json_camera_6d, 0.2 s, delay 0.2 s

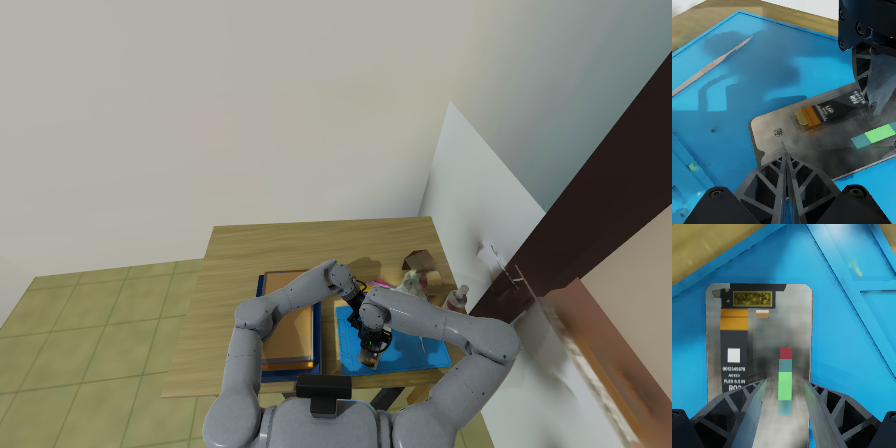R 117 426 1008, -3 74 67, -89 -33 32, 24. L 147 374 1057, 61 77 19, -69 63 -36, 0. Camera 1061, -3 -66 -75
{"right": {"position": [0.117, 0.426, 1.008], "rotation": [-0.461, 0.586, -0.667, -0.887, -0.329, 0.325], "gripper": 0.024}, "left": {"position": [0.147, 0.374, 1.057], "rotation": [0.397, -0.081, -0.914, -0.690, 0.630, -0.356], "gripper": 0.000}}

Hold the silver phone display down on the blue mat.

{"right": {"position": [0.118, 0.429, 1.013], "rotation": [-0.459, 0.589, -0.666, -0.888, -0.325, 0.325], "gripper": 0.023}, "left": {"position": [0.149, 0.381, 1.062], "rotation": [0.398, -0.084, -0.914, -0.690, 0.629, -0.358], "gripper": 0.000}}
